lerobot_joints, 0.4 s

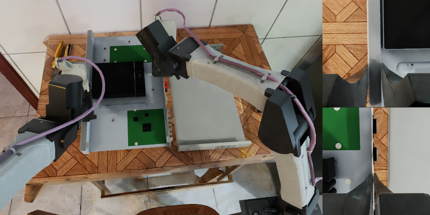R joints 41 127 110 -37 28 32, 454 -3 111, 71 -2 -71, -1 -100 1, 3. L joints -18 73 38 -3 -13 -10, 341 237 103, 80 -2 -61, -2 -100 0, 17. Camera -15 72 704, 48 -9 -87, -10 -99 4
{"right_j1.pos": 40.6, "right_j2.pos": 126.9, "right_j3.pos": 109.9, "right_j4.pos": -36.6, "right_j5.pos": 27.9, "right_j6.pos": 32.0, "right_grip.pos": 3, "left_j1.pos": -17.7, "left_j2.pos": 73.4, "left_j3.pos": 38.2, "left_j4.pos": -3.1, "left_j5.pos": -13.1, "left_j6.pos": -9.7, "left_grip.pos": 20}

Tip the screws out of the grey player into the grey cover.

{"right_j1.pos": 38.2, "right_j2.pos": 125.6, "right_j3.pos": 106.7, "right_j4.pos": -34.7, "right_j5.pos": 27.0, "right_j6.pos": 30.3, "right_grip.pos": 0, "left_j1.pos": -21.4, "left_j2.pos": 77.0, "left_j3.pos": 40.7, "left_j4.pos": -3.1, "left_j5.pos": -15.9, "left_j6.pos": -12.4, "left_grip.pos": 0}
